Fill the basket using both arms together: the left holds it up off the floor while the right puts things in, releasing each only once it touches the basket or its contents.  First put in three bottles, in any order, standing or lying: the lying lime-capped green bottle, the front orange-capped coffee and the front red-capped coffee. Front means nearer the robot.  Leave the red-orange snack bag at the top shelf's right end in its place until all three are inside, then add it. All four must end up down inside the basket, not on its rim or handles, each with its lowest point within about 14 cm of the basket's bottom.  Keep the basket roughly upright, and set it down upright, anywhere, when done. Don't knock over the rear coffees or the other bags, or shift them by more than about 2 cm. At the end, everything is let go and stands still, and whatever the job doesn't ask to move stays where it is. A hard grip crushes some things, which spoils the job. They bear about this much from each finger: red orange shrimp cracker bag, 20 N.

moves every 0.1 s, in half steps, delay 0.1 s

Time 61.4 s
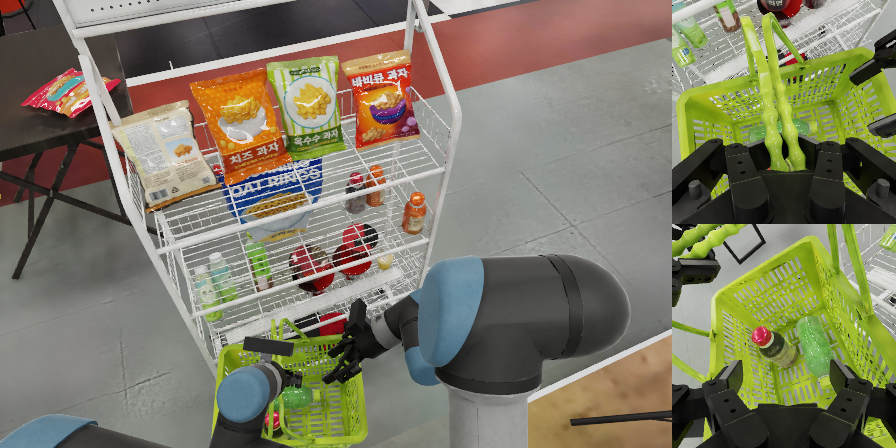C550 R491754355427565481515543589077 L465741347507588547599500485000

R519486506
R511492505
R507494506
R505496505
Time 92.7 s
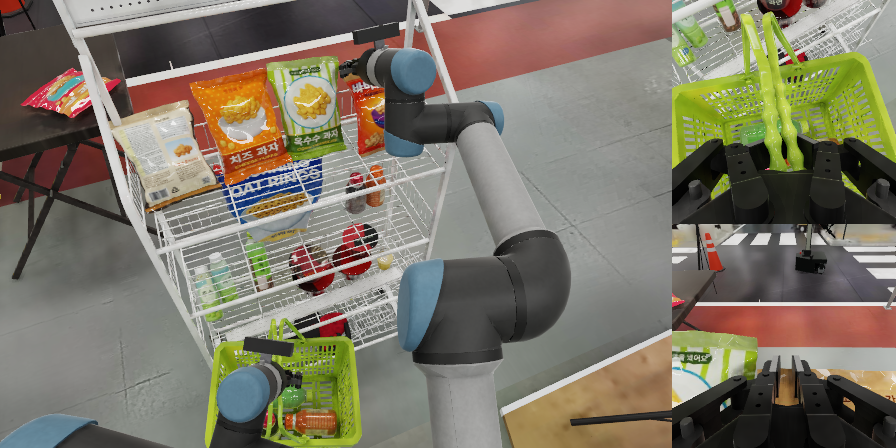C550 R507643490465545582592500539012 L465742347507588547599500485000

R505508460485480493500
R503508458487478493500
R503510456487474493500
R504508462489478495500
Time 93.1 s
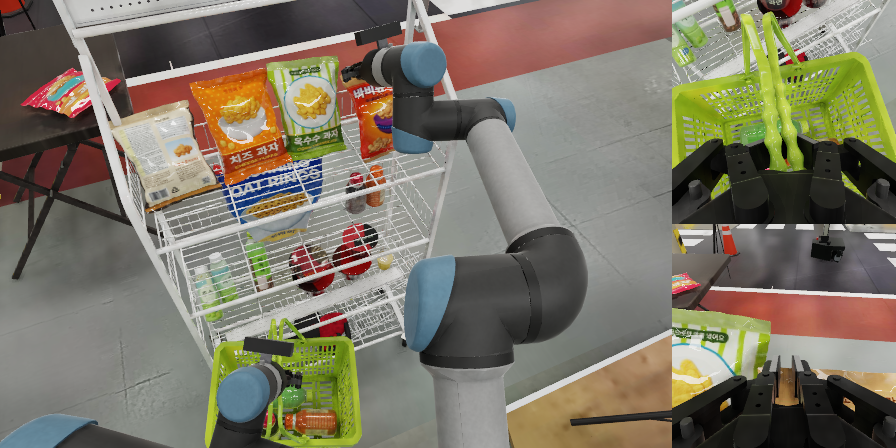C550 R507644485460551576588499547012 L465742347507588547599500485000

R505508460489478495500
R507506459491478496500
R508506455491476494500
R508506463493480496500
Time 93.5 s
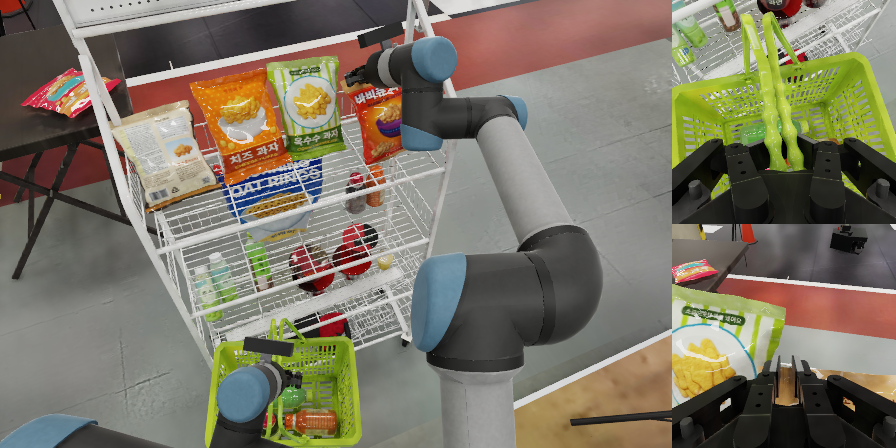C550 R507645480454555570583500555012 L465742347507588547599500485000

R508504461493480496500
R509504459493478496500
R510504455493478496500
R508504463495480497500
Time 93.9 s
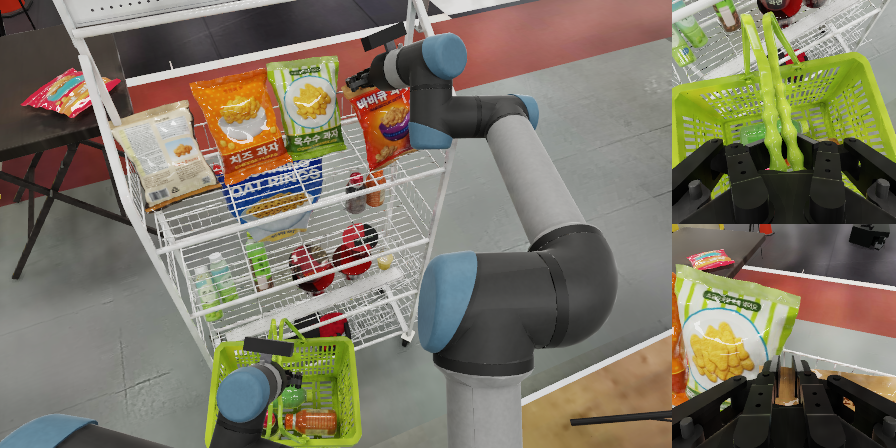C550 R507645475449558564578500563012 L465742347507588547599500485000

R510502461495480497500
R510502461497480497500
R510502461497480497500
R510502463497484497500
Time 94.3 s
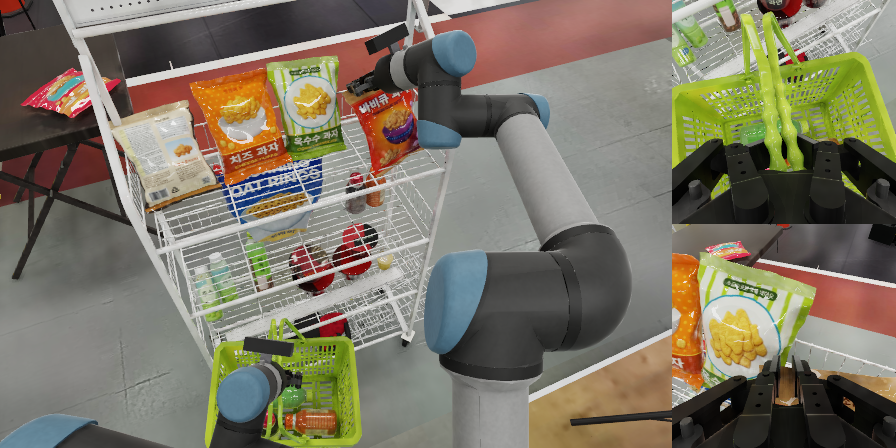C550 R507645471444560558572500569012 L465742347507588547599500485000

R512502466497484497500
R511502468497486497500
R511500470497486497500
R509500477498490498500
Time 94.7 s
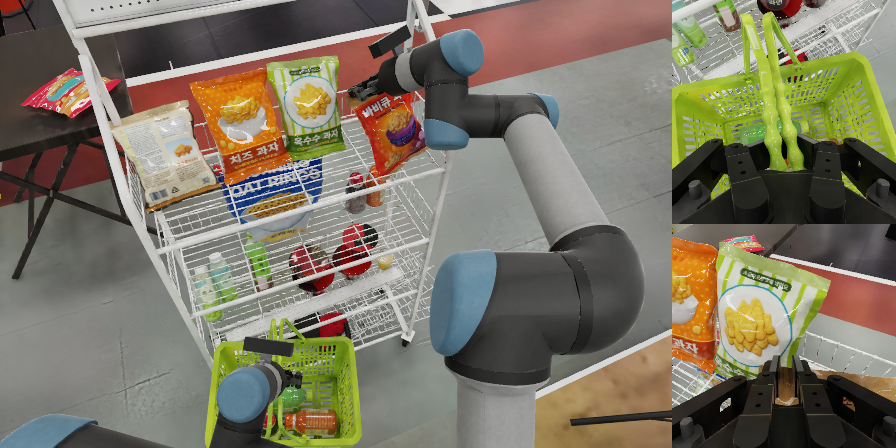C550 R508646467441561553567500574012 L465742347507588547599500485000

R510490484498492498500
R508480490
R510468492
R510458494
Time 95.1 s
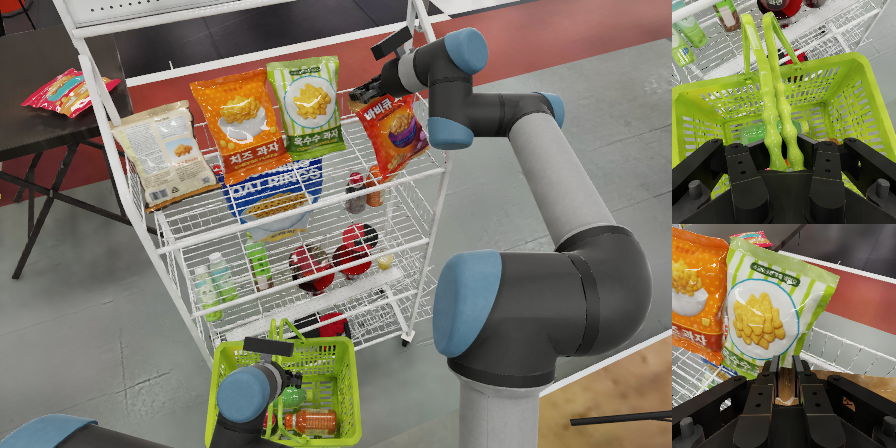C550 R508645464440562550564501577012 L465742347507588547599500485000

R510454494
R509454496
R509462498
R509470498
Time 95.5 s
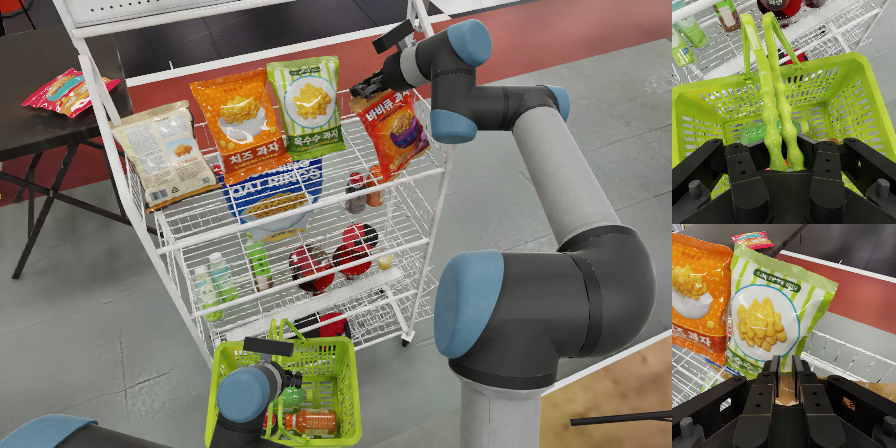C550 R509642464439563549564501577012 L465742347507588547599500485000

R508478500
R506482499
R506484499
R506486499
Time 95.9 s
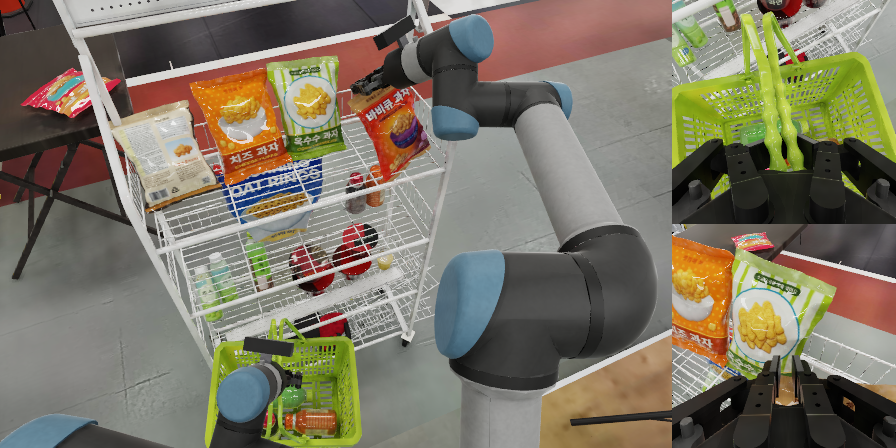C550 R509640464439563549564501577012 L465742347507588547599500485000

R506486499
R504490501
R502494500
hold
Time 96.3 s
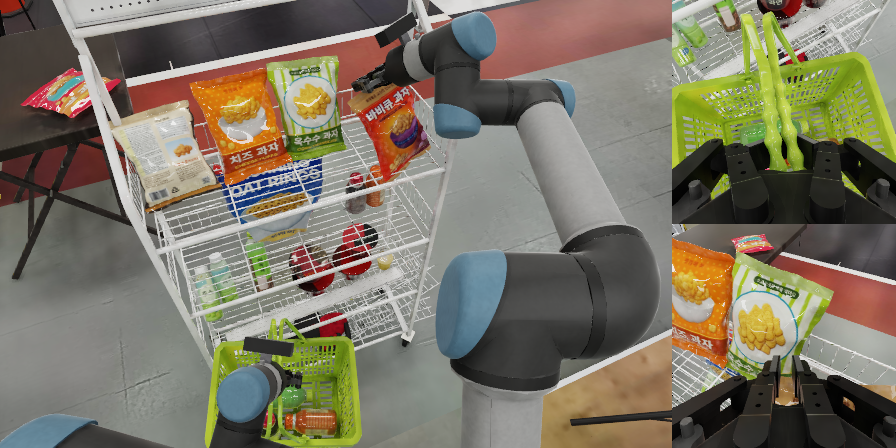C550 R510639463439562550564500577012 L465742347507588547599500485000

hold
hold
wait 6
R501500496502510500505
R502498490504518499505
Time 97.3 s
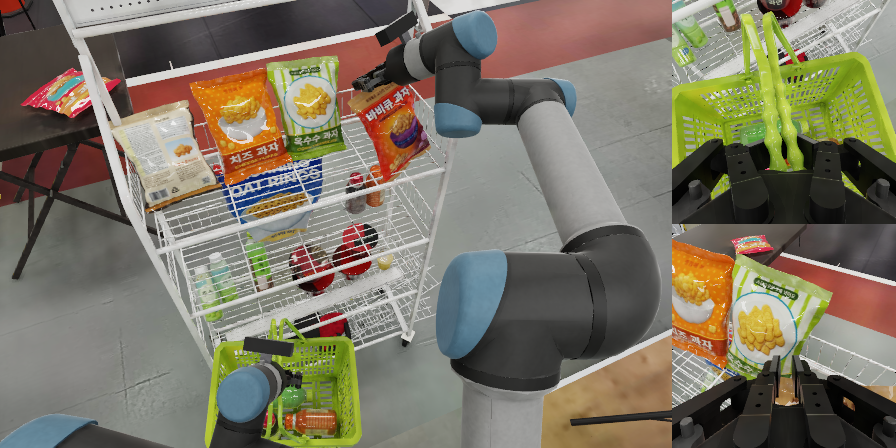C550 R510638464440562550564500577012 L465742347507588547599500485000

R502494482509532496517
R503490476513544495517
R502486470516552493525
R503484466518560492524
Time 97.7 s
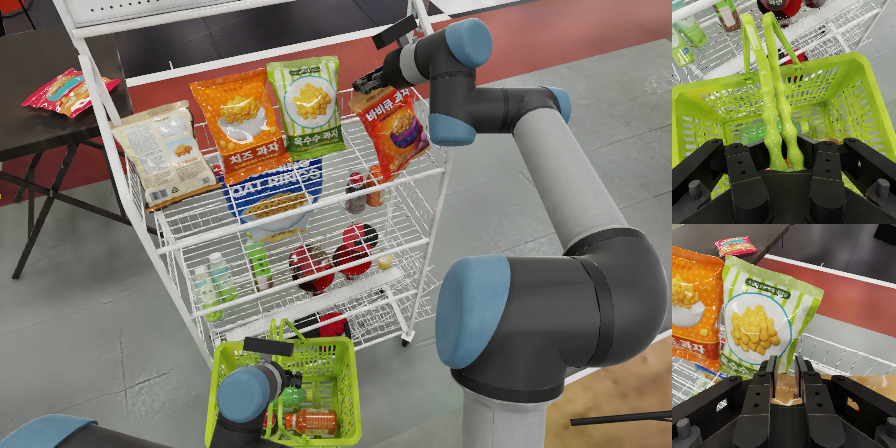C550 R510638462447561558572497569022 L465742347507588547599500485000

R506482462518562492526
R507482460518564492524
R507482459518566492526
R507484459518566492523
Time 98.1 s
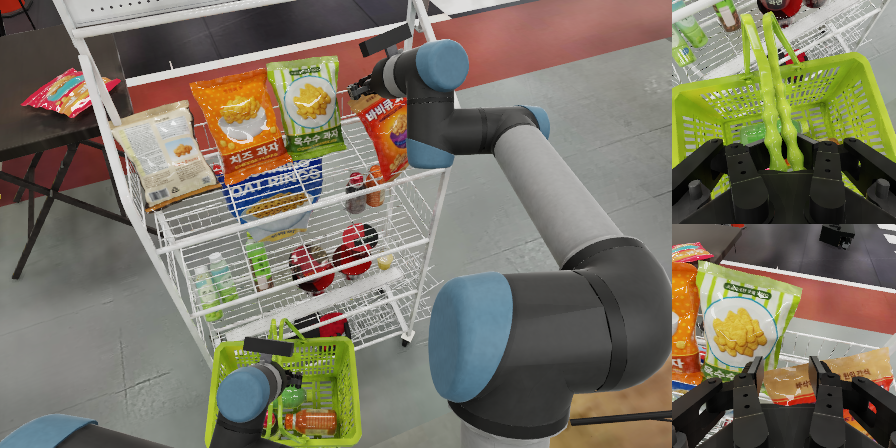C550 R511636459466558574587489548046 L465742347507588547599500485000

R505492458520566492519
R503502458520566492517
R499512459518562492508
R498520461516556493506
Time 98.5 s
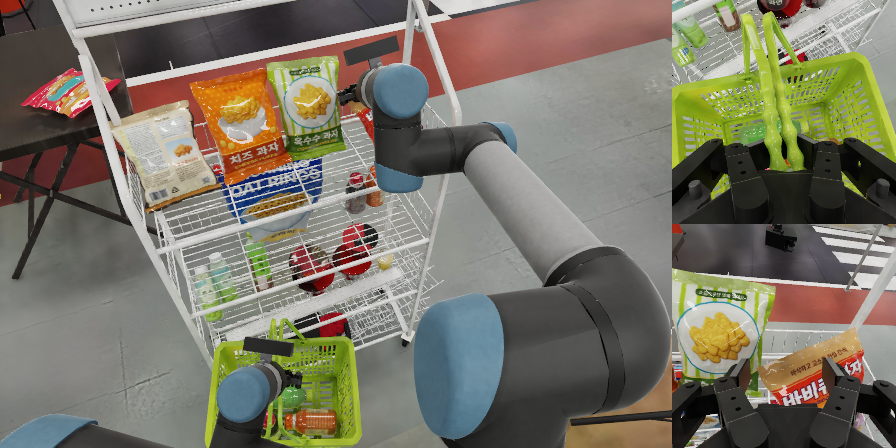C550 R512635454490553585596483521066 L465742347507588547599500485000

R496526462514550493500
R496526472511536496500
R495528476509530496500
R496530479507528495500
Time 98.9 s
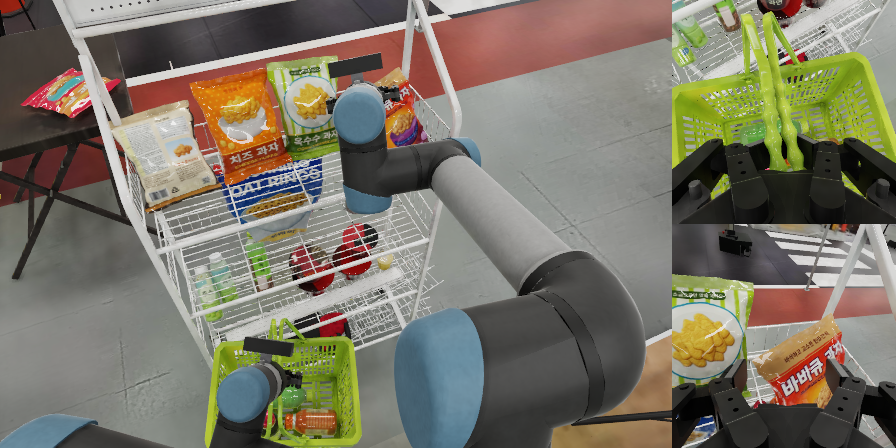C550 R512637450510547588598480499070 L465742347507588547599500485000

R496532481507526495500
R496532481507526495500
R496530483505524497500
R496530483505522497500
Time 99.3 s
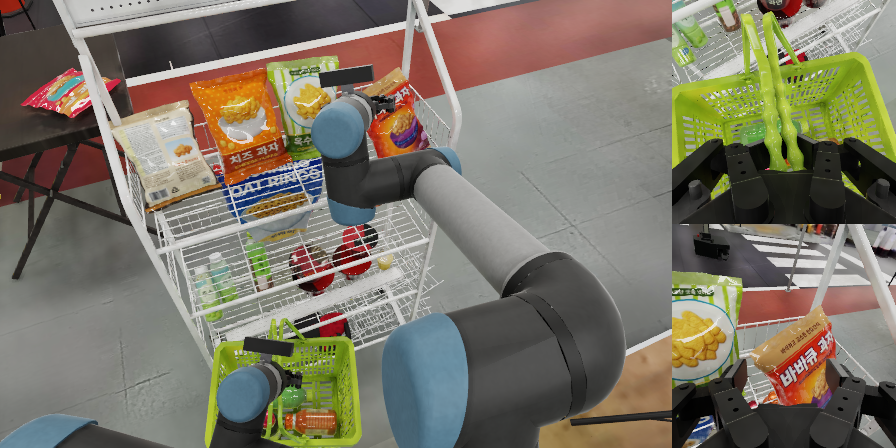C550 R512639448521544588597478488070 L465742347507588547599500485000

R495528485505520497500
R495524487505520497500
R494520489505518497500
R494518489505516497500
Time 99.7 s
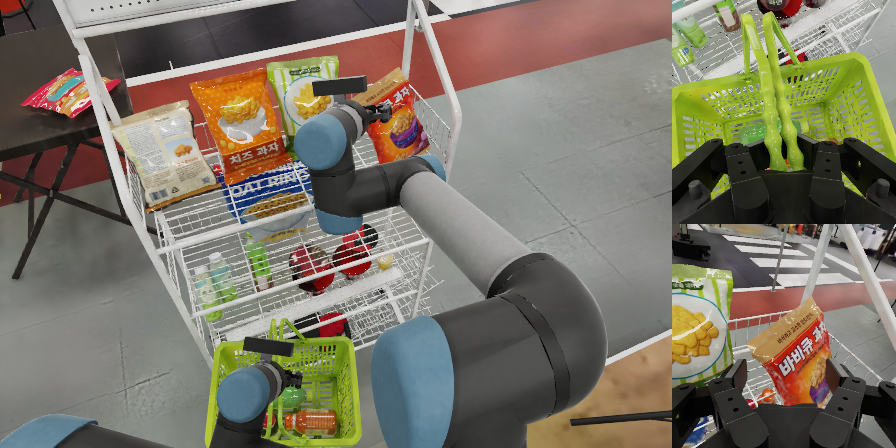C550 R512642446529541586595478479070 L465742347507588547599500485000

R496516491504514499500
R496514491502512498500
R495514493502512498500
R495512493502510498500
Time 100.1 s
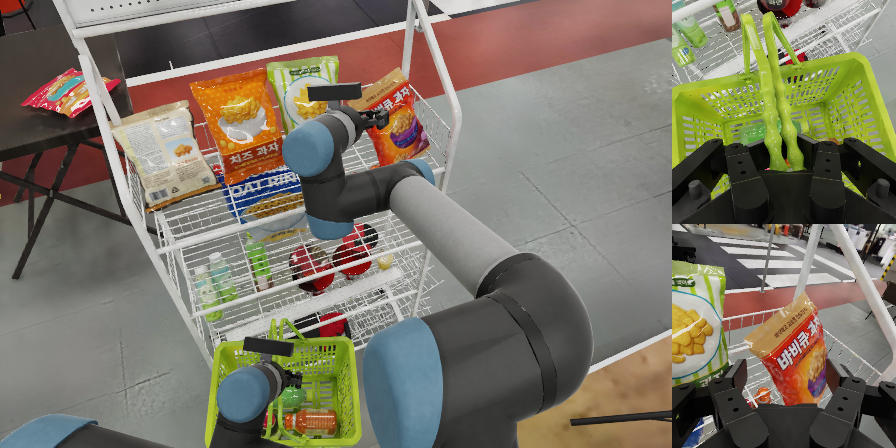C550 R511644445535540585593477472070 L465742347507588547599500485000

R497512495502508498500
R497510495502506498500
R497510497502506498500
R497510497502506498500
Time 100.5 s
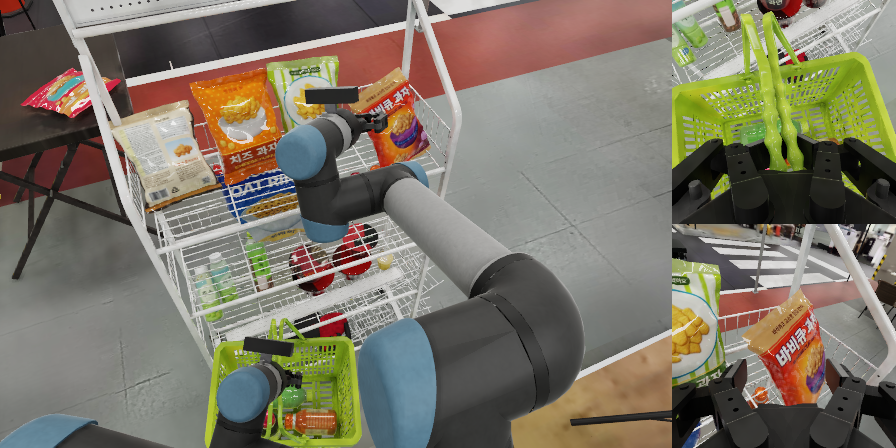C550 R511644444538538584592477469070 L465742347507588547599500485000

R495510495502508498500
R495510495502508498500
R495510495502508500500
R497510495500508500500
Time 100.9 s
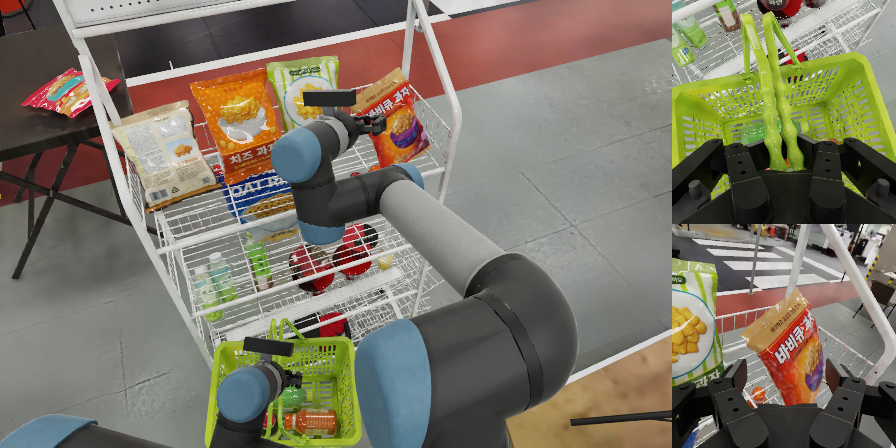C550 R511645443541537583591477466070 L465742347507588547599500485000

R497512495500508500500
R497512495500508498500
R497512495500506498500
R497510497
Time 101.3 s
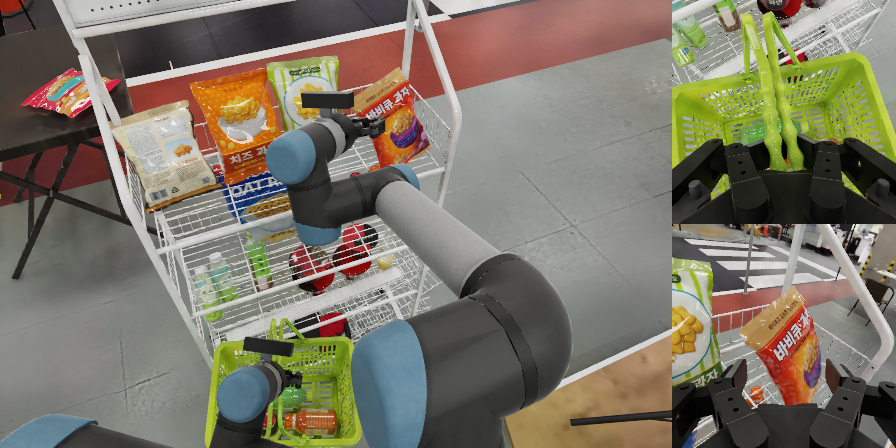C550 R511646443544537582590477462070 L465742347507588547599500485000

R497508497
R496506499
R496506499
R496504499
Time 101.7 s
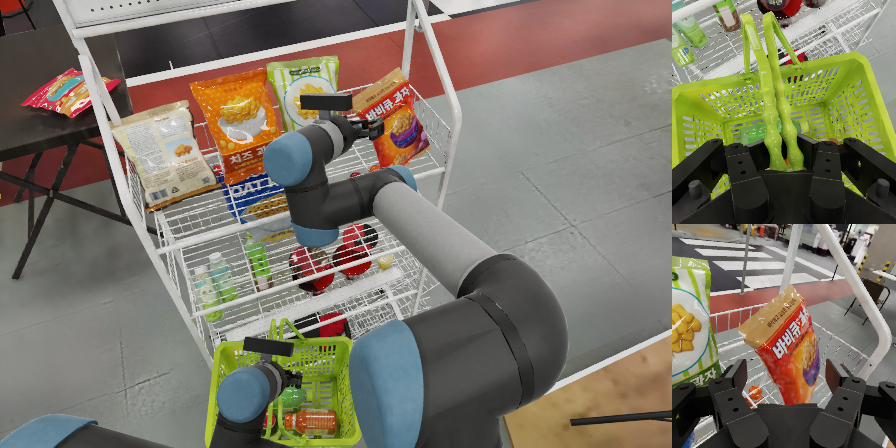C550 R511646442545536581589477461070 L465742347507588547599500485000

R498504500
R498502500
hold
hold
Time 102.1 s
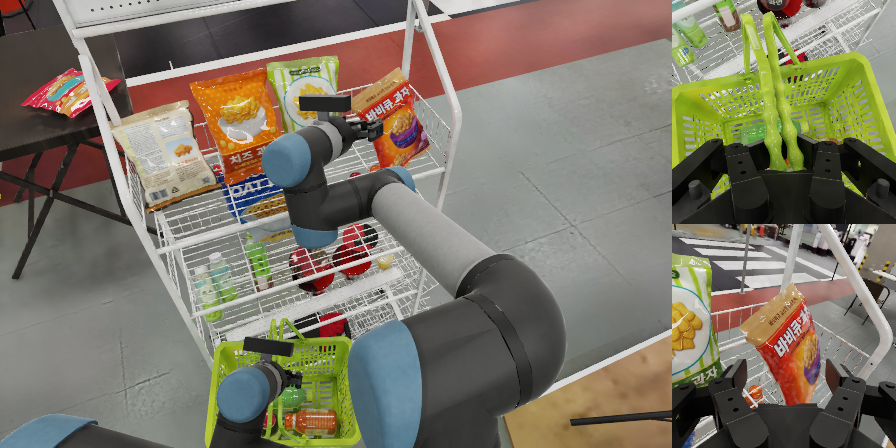C550 R511647442545536581589476461070 L465742347507588547599500485000

R497504512501510496500
R495508521502518492500
R494512529503526488500
R492514535503530486500
R492516537501532484500
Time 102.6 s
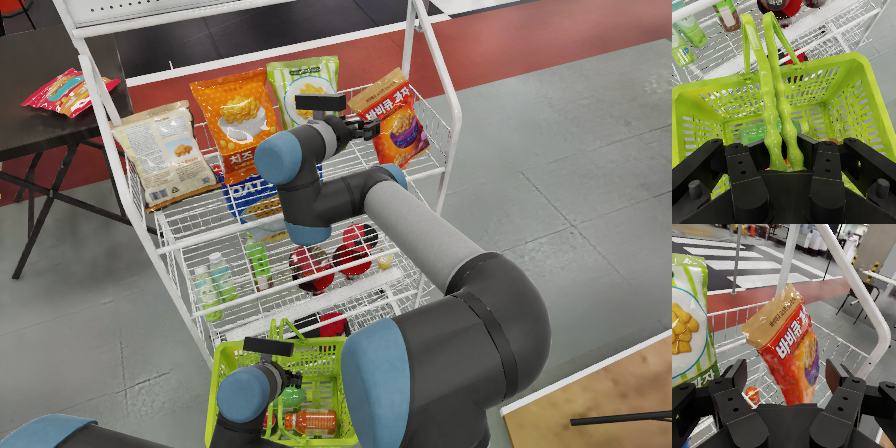C550 R510648444551535579586474456070 L465742347507588547599500485000

R495516540501532484500
R497518540501530484500
R501518541501530486500
R501514533503522488500
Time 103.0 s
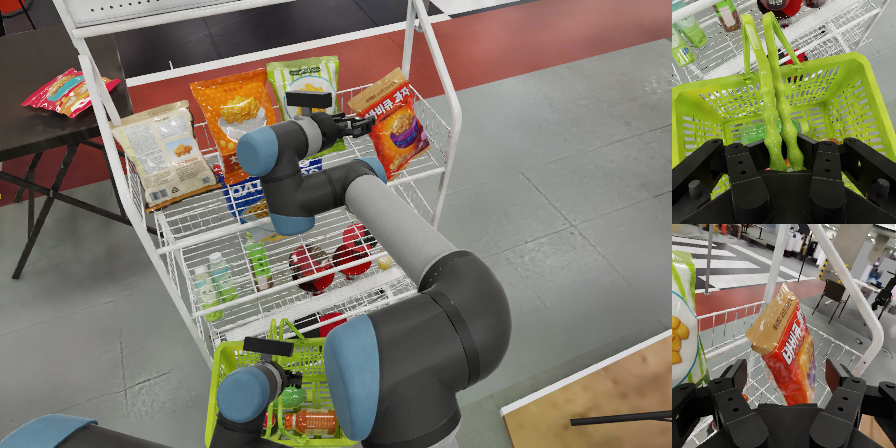C550 R509650449563531571577469445070 L465742347507588547599500485000

R508512530502516492500
R512512527501512494500
R516512528501510496500
R521512527501508496500
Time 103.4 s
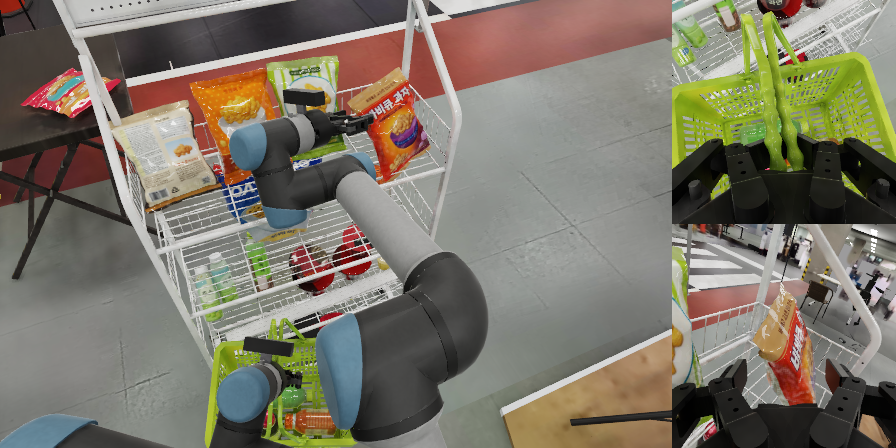C550 R510652453570527566572467439070 L465742347507588547599500485000

R522510523501506496500
R522508521
R522508519
R522506519
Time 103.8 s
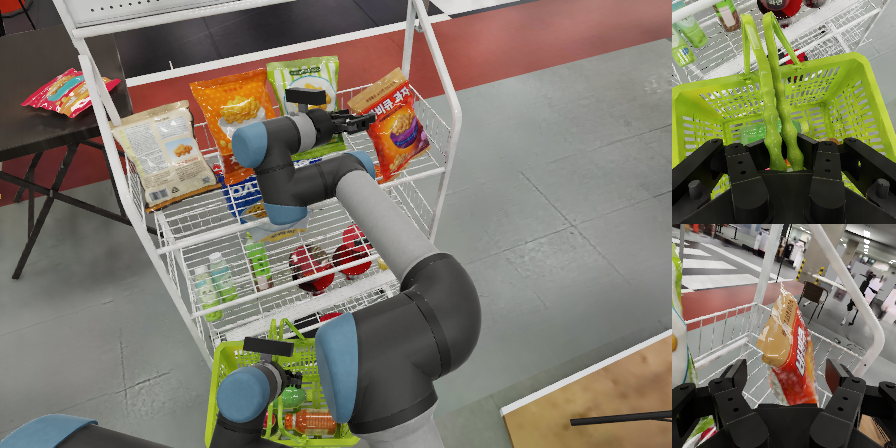C550 R511653456572526565570466437070 L465742347507588547599500485000

R523506517
R523504517
R521504515
R521504515
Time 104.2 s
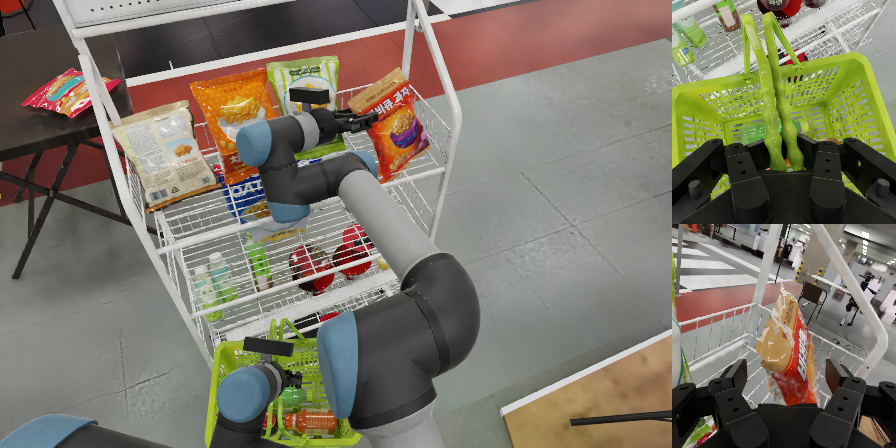C550 R513654458572526564569466436070 L465742347507588547599500485000

R520504512
R518504512
R516504510
R514502509
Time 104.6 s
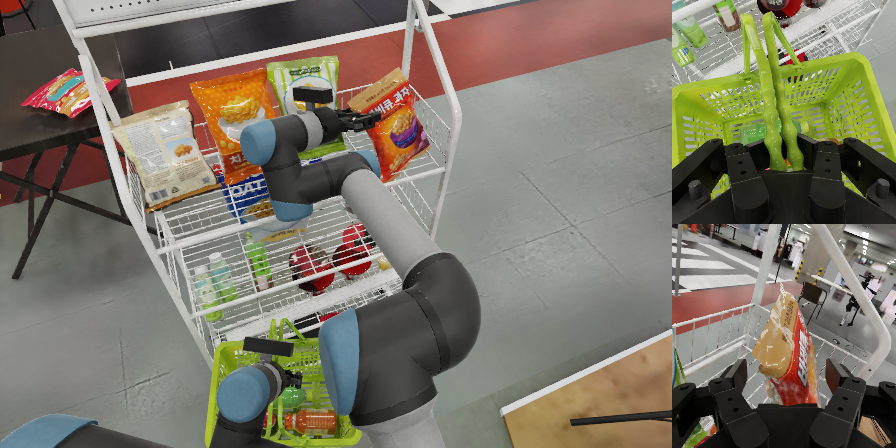C550 R515654459572526564569466436070 L465742347507588547599500485000

R514502509
R512502509
R512502509
R512502509
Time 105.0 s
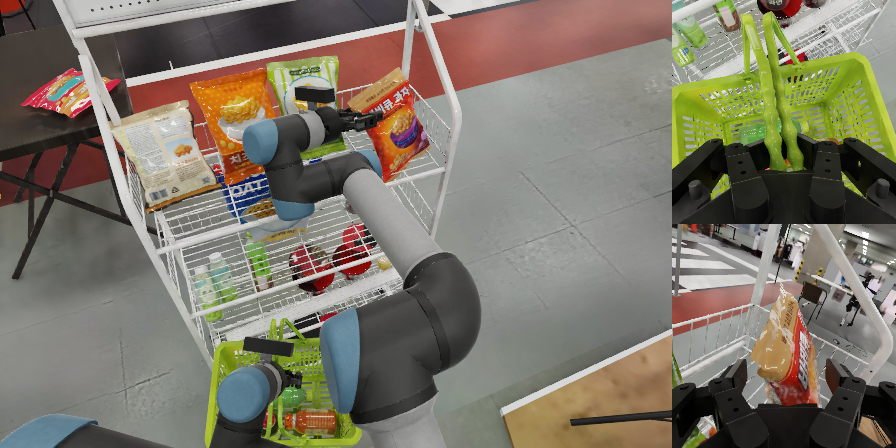C550 R516654460572526564569466436070 L465742347507588547599500485000

R513502507
R513502507
R515502507
R515502507
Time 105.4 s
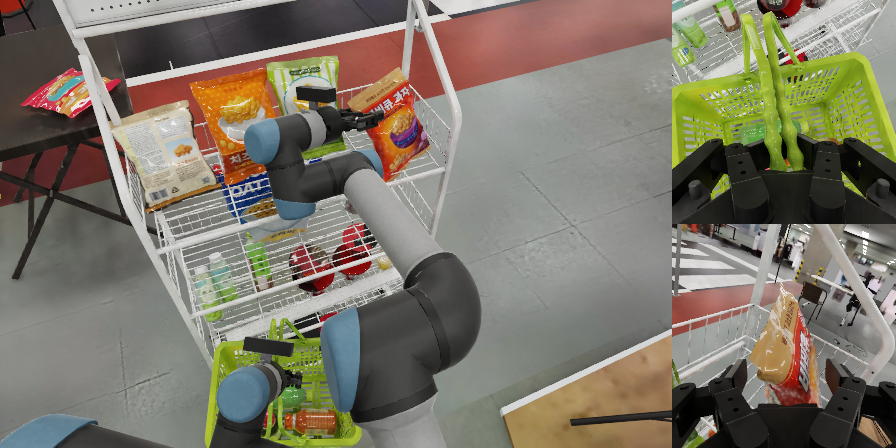C550 R516655460572526564569466436070 L465742347507588547599500485000

R514502509
R512502509
R512502509
R511502506
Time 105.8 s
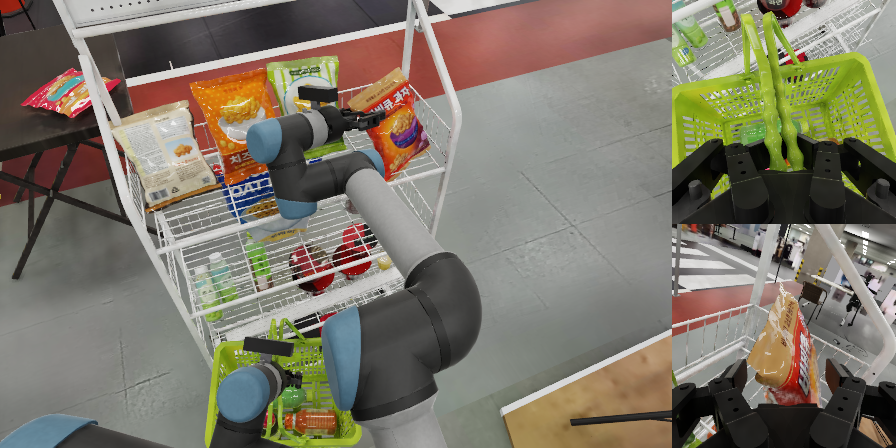C550 R517655461572526564569466436070 L465742347507588547599500485000

R511502506
R509502504
R507500504
R507500504
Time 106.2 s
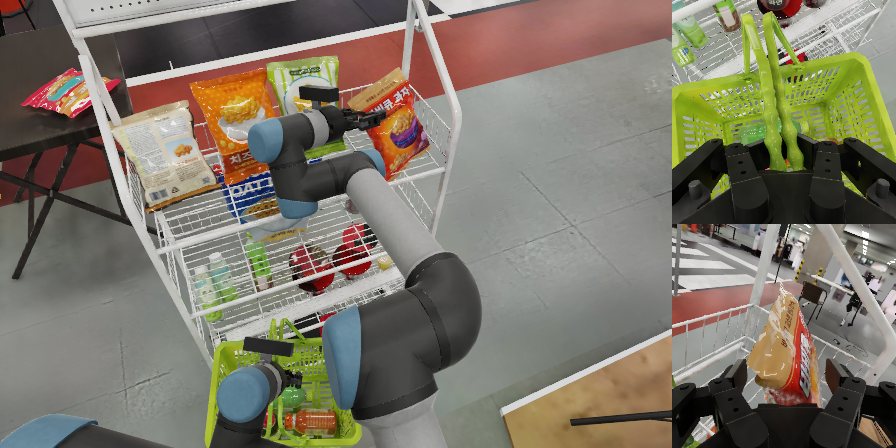C550 R518655461572526564569466436070 L465742347507588547599500485000

R507500504
R508500502
R506500501
hold
hold
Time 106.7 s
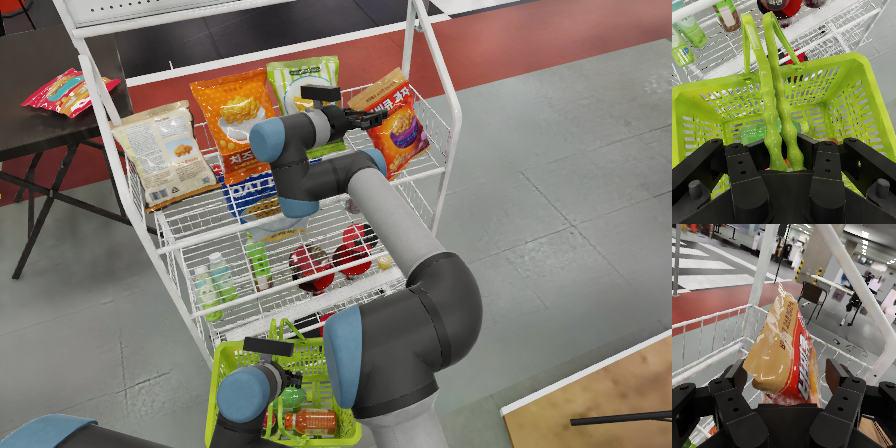C550 R518655462572526564569466436070 L465742347507588547599500485000

hold
hold
hold
hold
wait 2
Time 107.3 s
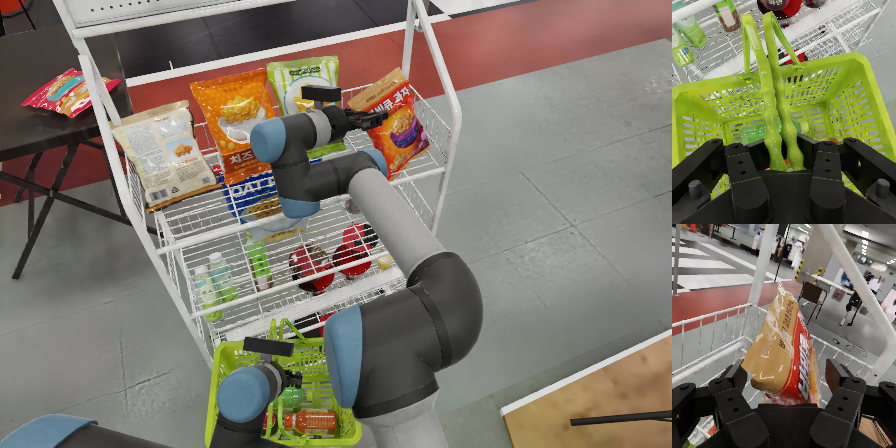C550 R519656462572526564569466436070 L465742347507588547599500485000

hold
R498496500
R498496500500500500467
R498496500500500500467
R498496500500500500467
hold
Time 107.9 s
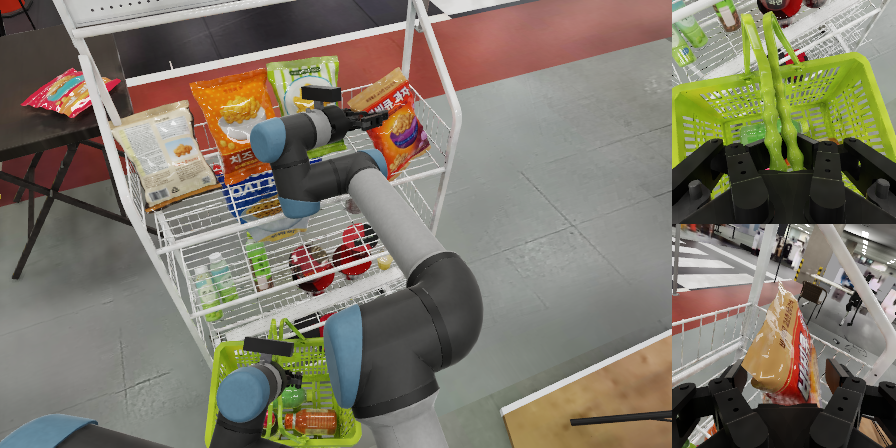C550 R519656462572526564569465436064 L465742347507588547599500485000

R498496500500500500480
R498498500500500500494
hold
hold
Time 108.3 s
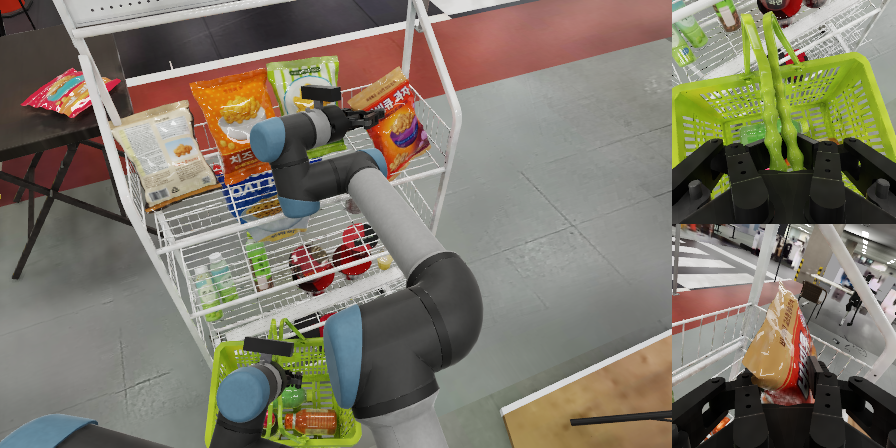C550 R519655462572526564569465436038 L465742347507588547599500485000

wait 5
R496494499
R493488496
R487476493
R484468490
R485470493
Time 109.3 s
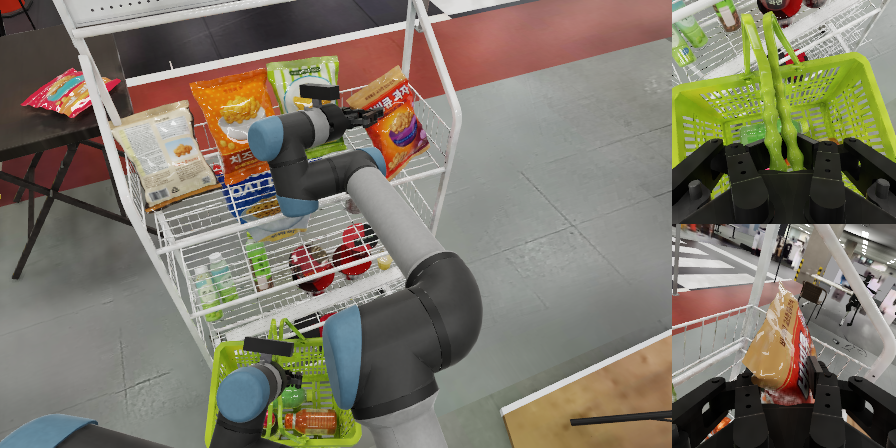C550 R518654461572526564569465436038 L465742347507588547599500485000

R486466491
R486464491
R486460489
R488466491
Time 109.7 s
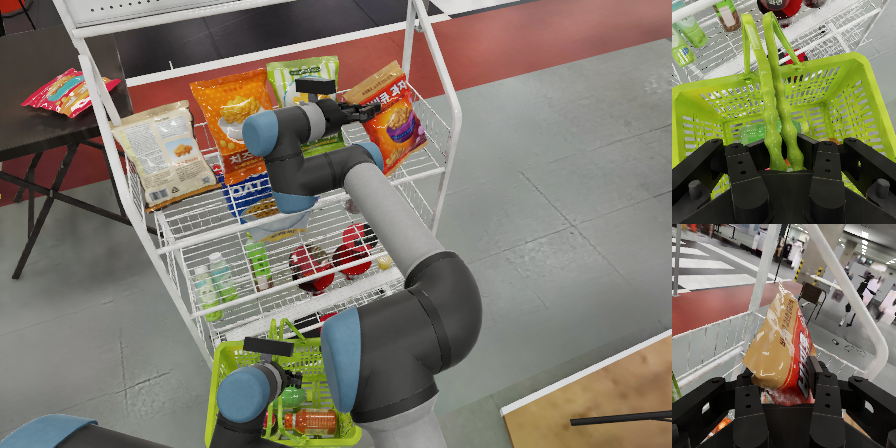C550 R516650460572526564569465436037 L465742347507588547599500485000

R490462490
R490462490
R490458488
R492460490
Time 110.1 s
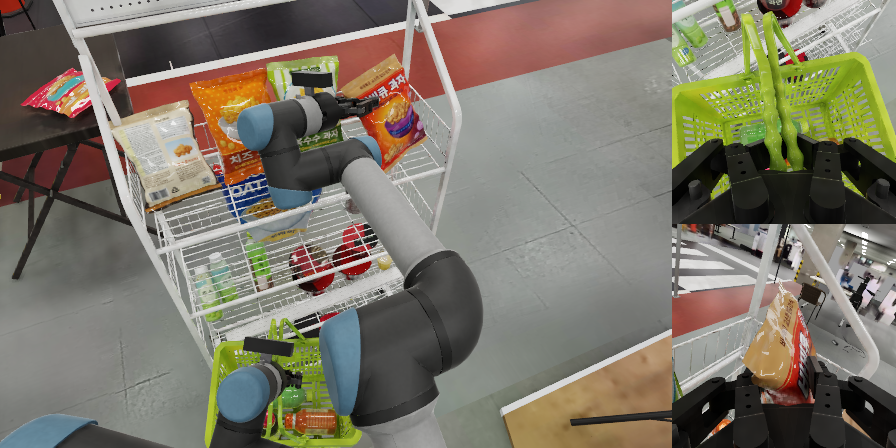C550 R515646459572526564569465436037 L465742347507588547599500485000

R494458489
R494458489
R496466491
R497476493
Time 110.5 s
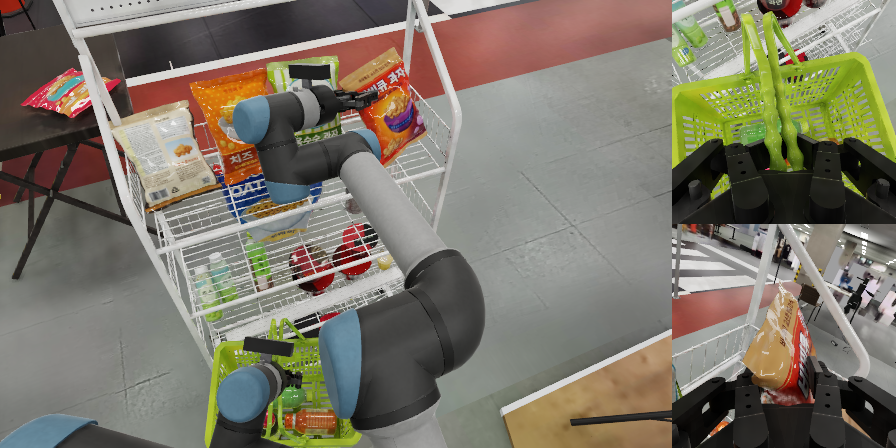C550 R514641458572526564569465436037 L465742347507588547599500485000

R499486496
R498494498
hold
hold
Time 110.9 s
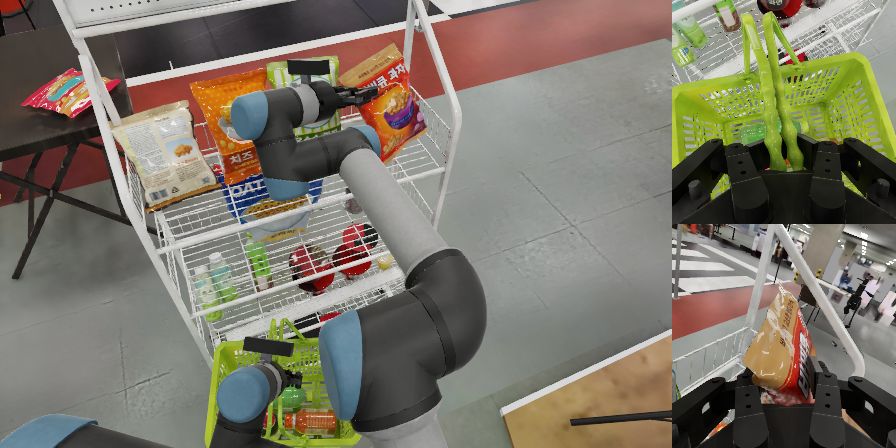C550 R513638457572526564569465436037 L465742347507588547599500485000

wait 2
R500500500
R503496497497498503500
R504490493495494505500
R507486485492488510500
R512482474489484514500
R515482460486480517500
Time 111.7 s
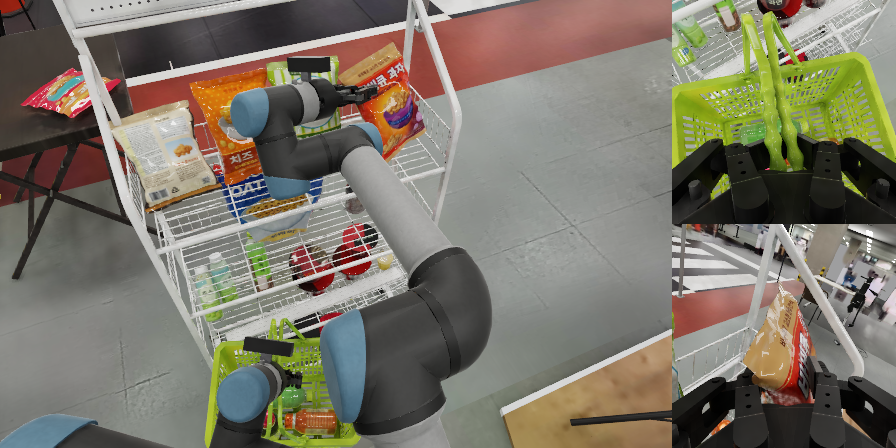C550 R513637456570529565571466439037 L465742347507588547599500485000

R518482445483476521500
R520484425480472524500
R523490403478470528500
R523496376475468529500
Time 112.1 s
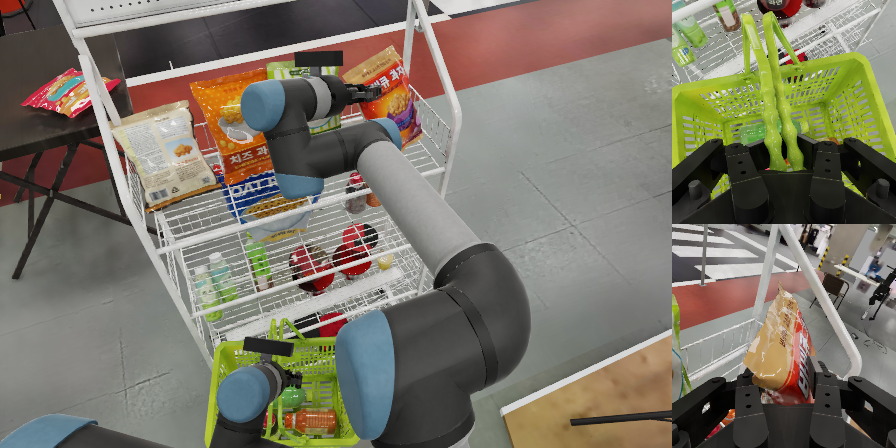C550 R515634450561538570579468448037 L465742347507588547599500485000

R522508351475466531500
R521518329474466533500
R519532310474466535500
R516544295474466535500
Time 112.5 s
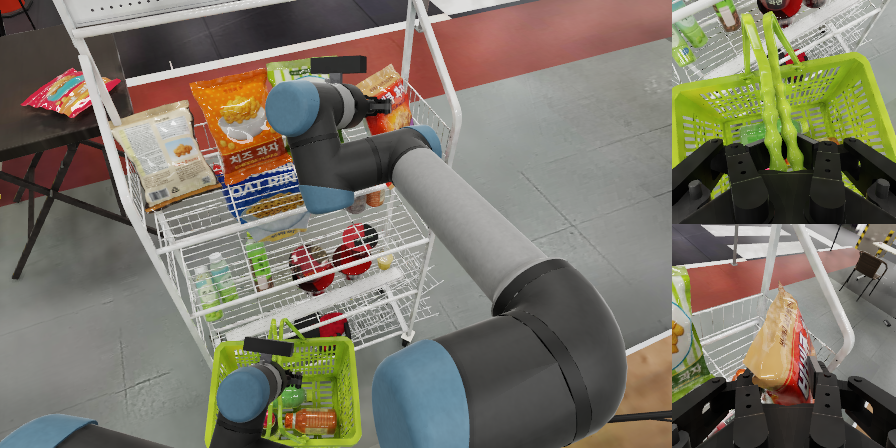C550 R517633433545552572589475463037 L465742347507588547599500485000

R512556284474466535500
R509564279476468536500
R505572280478470534500
R503574290479474530500
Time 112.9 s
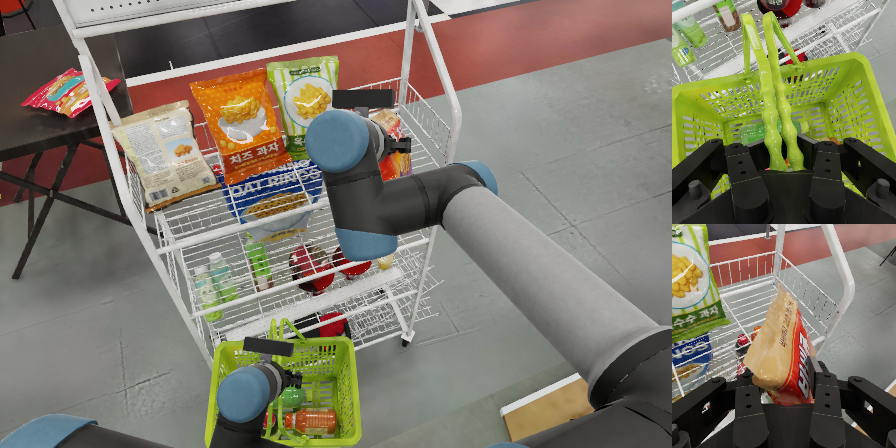C550 R518638408526565571597486478037 L465742347507588547599500485000

R499574305481478529500
R500568330485482523500
R500560361488484520500
R500546398491488514500
